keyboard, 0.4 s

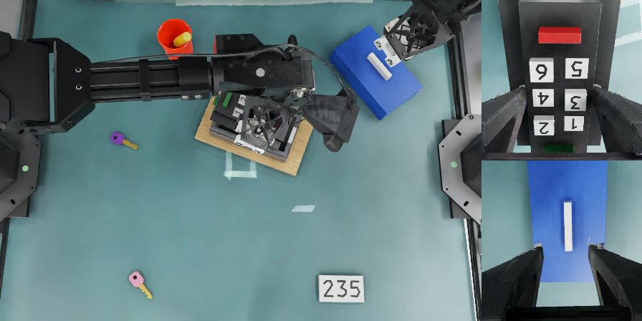R 251 629 330, -17 97 16, 81 5 58, 34. L 18 669 226, -23 97 9, -35 0 -94, 48. Camera 769, -1 98 21, 100 1 0

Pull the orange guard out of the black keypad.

L> r9 w1 l1 x44
